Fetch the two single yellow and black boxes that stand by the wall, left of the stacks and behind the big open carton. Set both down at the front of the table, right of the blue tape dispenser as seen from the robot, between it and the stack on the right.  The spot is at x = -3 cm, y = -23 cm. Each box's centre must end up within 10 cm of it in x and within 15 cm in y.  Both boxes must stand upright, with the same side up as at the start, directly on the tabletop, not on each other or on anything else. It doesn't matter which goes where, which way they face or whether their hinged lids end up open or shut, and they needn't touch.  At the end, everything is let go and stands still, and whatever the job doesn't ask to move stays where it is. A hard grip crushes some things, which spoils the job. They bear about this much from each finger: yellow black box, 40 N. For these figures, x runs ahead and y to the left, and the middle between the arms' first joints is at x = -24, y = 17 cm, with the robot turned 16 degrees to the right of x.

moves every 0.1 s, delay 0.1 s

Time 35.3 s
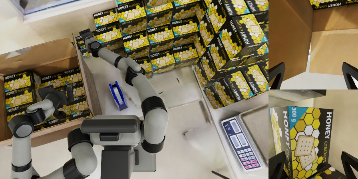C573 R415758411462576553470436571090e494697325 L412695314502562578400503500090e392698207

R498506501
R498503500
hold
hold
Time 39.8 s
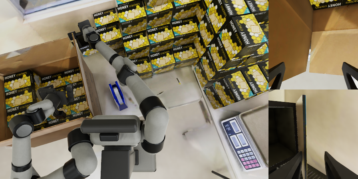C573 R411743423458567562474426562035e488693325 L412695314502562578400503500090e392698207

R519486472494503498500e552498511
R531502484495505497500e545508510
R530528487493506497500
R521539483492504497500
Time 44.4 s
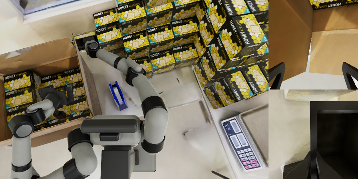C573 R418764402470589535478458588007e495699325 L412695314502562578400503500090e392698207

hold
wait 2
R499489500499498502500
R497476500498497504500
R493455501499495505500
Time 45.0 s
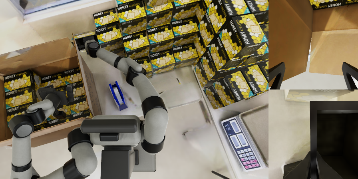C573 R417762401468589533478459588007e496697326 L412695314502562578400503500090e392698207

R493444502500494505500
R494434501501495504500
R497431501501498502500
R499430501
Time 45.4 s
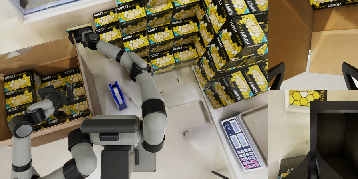C573 R415740402461587530475459587007e500689327 L412695314502562578400503500090e392698207

R501429501
R502430500
R503429501
R520437500502501498500
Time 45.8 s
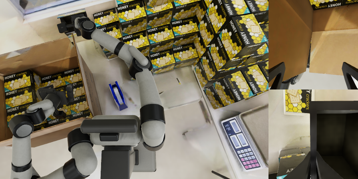C573 R415712401460587530475458587007e501675325 L412695314502562578400503500090e392698207

R537446499502502496500
R555462494501504495500
R567472493501507494500
R562485474498507495500
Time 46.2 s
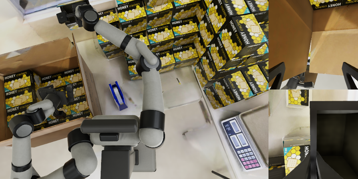C573 R428693398465588532474458587007e510664323 L412695314502562578400503500090e392698207

R552492457495507496500
R539498444494506497500
R534500442494506498500
R539504445493506498500
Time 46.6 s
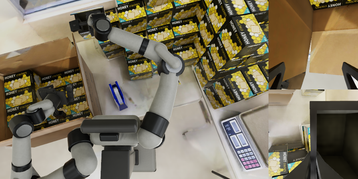C573 R446690379472592527479467592007e530658317 L412695314502562578400503500090e392698207

R545507451494506498500
R553510459495505499500
R557513465496504499500
R564520477496503499500
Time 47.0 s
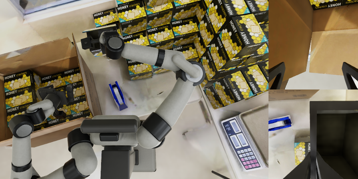C573 R462693357476595520482476595007e547655307 L412695314502562578400503500090e392698207

R567525484496503500500
R568525489496501500500
R569526492497501500500e535496435
R569527492496500499500e525492432
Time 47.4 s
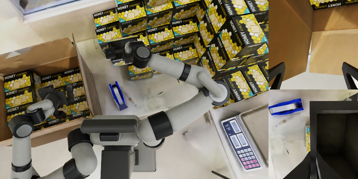C573 R487702349476596514481481596007e565657289 L412695314502562578400503500090e392698207

R570526491497501499500
R569523492498500499500
R569528489496501499500
R569531488495501499500
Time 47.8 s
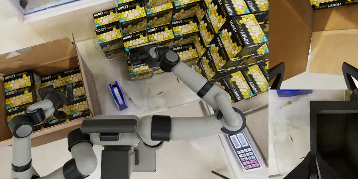C573 R512711346477597511478484596007e572655265 L412695314502562578400503500090e392698207

R570529488496501499500
R569529488496500499500
R568529487495500499500
R567529487495500499500
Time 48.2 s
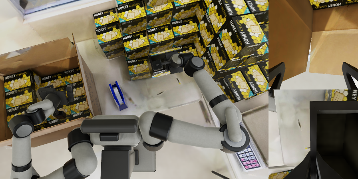C573 R537722342478597506476488596007e571654253 L412695314502562578400503500090e392698207

R566530485495499499500
R560535486495499500500
R555539487496500500500
R541546490497500500500
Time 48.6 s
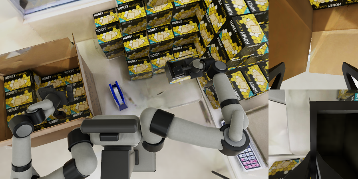C573 R563733338479598501474494596007e572655253 L412695314502562578400503500090e392698207

R530550492
R513554495
R503555497
R499548498
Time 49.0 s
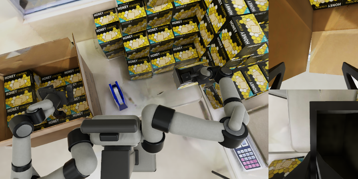C573 R574751336480598499474495596007e574659259 L412695314502562578400503500090e392698207

R498541498
R499531499
R500527498
R499520498
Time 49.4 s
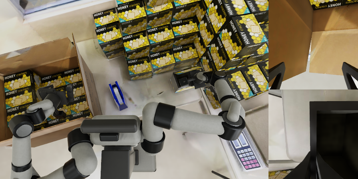C573 R574765336479598499473496596007e576664265 L412695314502562578400503500090e392698207

R499514498
R500509498
R501505498
R501504498
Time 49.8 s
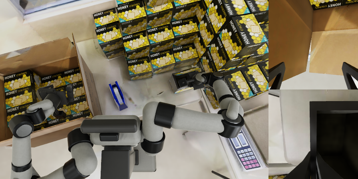C573 R574769336479598498473496596007e577666267 L412695314502562578400503500090e392698207

R501504498
R501504498
R501504498
R500503498
R500502499
hold
R500502499
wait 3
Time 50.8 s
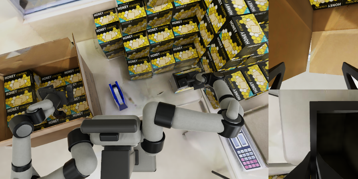C573 R574769336479598499474495596007e577667267 L412695314502562578400503500090e392698207

R499501500499499500509
R499501500499499500509
R499501498499499500507
R501499498
hold
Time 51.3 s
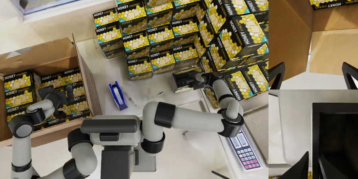C573 R574770336479598499473495596015e577667267 L412695314502562578400503500090e392698207

hold
R500497500500500500517
R500496500500500500517
R501484497500500500510
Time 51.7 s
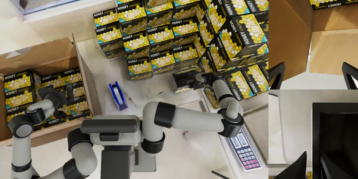C573 R574770336479598499473496596026e577666267 L412695314502562578400503500090e392698207

R501473494
R503450490
R504437485
R490432490503499500500
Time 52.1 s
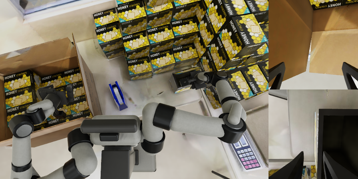C573 R574757332479598497472497596031e575661261 L412695314502562578400503500090e392698207

R476436497506497500500 Le503496497
R457443504508494501492 Le503496497
R452449507509494500492
R450451508509495500491
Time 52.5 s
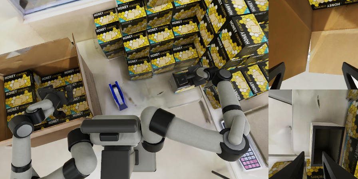C573 R562734331478597503467489594026e570653248 L411695314502563578400503500090e392697207

R450451509509494500500
R449453510509494500493
R448456511508494501495
R444460515508494501494
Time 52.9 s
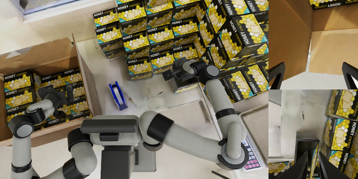C573 R541716335476596513460478589016e567651242 L412695314502562578400503500090e392697207

R441464519508493500500
R437470522507492500500
R437474524506492500500
R436480527506492501500
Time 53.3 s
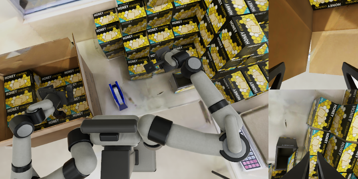C573 R520702344475594522454469583011e570652250 L412695314502563578400503500090e392697207

R434482528506492501500
R434484530506492500500e488498562
R436483532506492500500e479495561
R435480532508493499500
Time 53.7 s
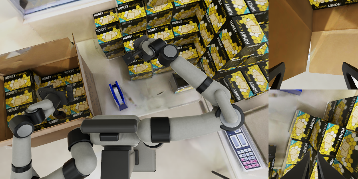C573 R496697355473593525447464577011e569654273 L412695314502562578400503500090e392697207

R431477532509492500500
R434483530506493500500
R435483530506493500500
R435483529506493500495
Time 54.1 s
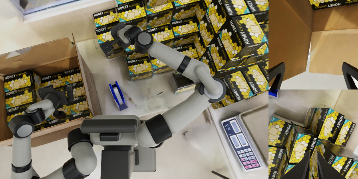C573 R472689369470590533442456568011e557654296 L412695314502562578400503500090e392697207

R434483528506492500495
R432488525505492500500
R430491522504490499500
R427499516502488499500 L488492505499497498500
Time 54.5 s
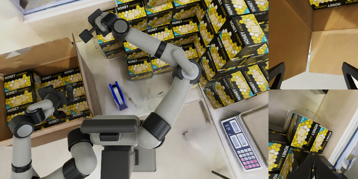C573 R448684382467587538437450559002e539656312 L412695314502562578400503500090e392696207

R426503513501487500500 L477484511499494496500
R428511505499487499500 L460474519497489493500
R430517500498488499500 L454470523496487491500
R436520489498489498500 L447467526495485491500
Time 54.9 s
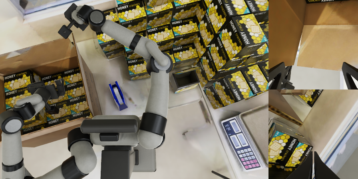C573 R422685389463586534428450548002e515660320 L401686319498563578401510489090e390686209

R441522481498490497500 L448470525494485490500
R454520469497491495500 L453476525495483487500
R465518461496492494500 L460483525495481485500
R486512452496493492500 L468491522495481483500
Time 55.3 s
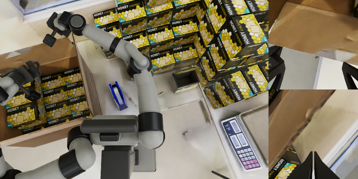C573 R402693381463589527420454540002e499663321 L381674329492567573409526467090e387669217

R502509447496494490500 L472494520495481483500
R509505445497493490500 L476499518495481482500
R513506451498495490500 L477499517496481482500
R514515455497495490500 L480501516496481482500
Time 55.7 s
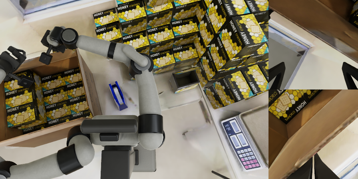C573 R401697360471594519412467533002e501661320 L370671337491573568430544443090e386661224

R513521455497493490500e508485492 L481502515496481481500
R513529461497492490500e505488493 L483502516497482481500
R512532467498493491500 L483503516497482481500
R510536470498493492500 L485505518496482482500
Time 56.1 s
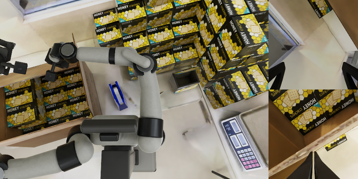C573 R406706343484598513405481525002e504657318 L363671343494577564461557428090e385657230

R510540471497492492500 L486507520495482482500
R508534476497493494500 L489512524495482482500
R506530479498494495500e495501498 L490515527494481482500
R503522482498495496500e494498497 L495526536492482484500
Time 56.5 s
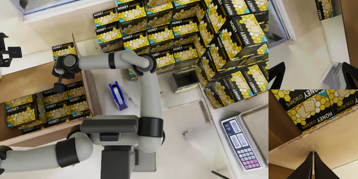C573 R410720334492599510402491518002e504658318 L357673352498580560497560420090e383653238

R502517484498495496500 L500534544490483486500
R499507490499497499500 L511545549489489493500
R500505493 L518548550489493499500
R499502495 L522550547488497502500
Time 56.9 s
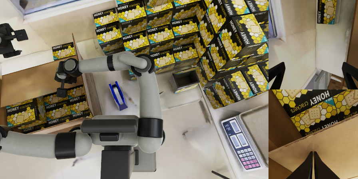C573 R411725330495600508401494514002e503658318 L357687368497587549523548415090e383650256

R500502496 L521551545488498502500
R500502497 L520555539490498503500
R500502497 L520560533492498503500
R500501497 L520565524494499501500
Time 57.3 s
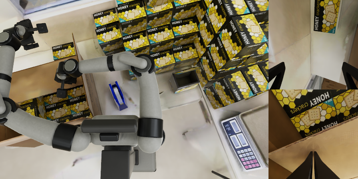C573 R411725330495600508401494514002e503658318 L365707385493593536526537411090e385652277

R500501498e497495496 L517567517495499501500
Re497495496 L516569509497499500500
L515570505
L515561502
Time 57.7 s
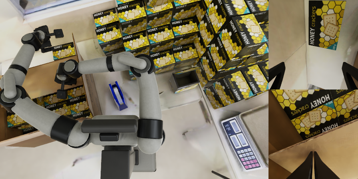C573 R411726329495600507401494513002e502657317 L370731392490594533526534410090e386659289

L517553501
L514538501
L510528500
L505514499
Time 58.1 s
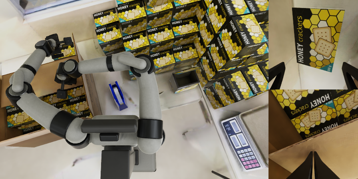C573 R411726329495600507401494513002e502657317 L375750393491594532526533409090e386666295

L502506499
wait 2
L501502500
L501502500
hold
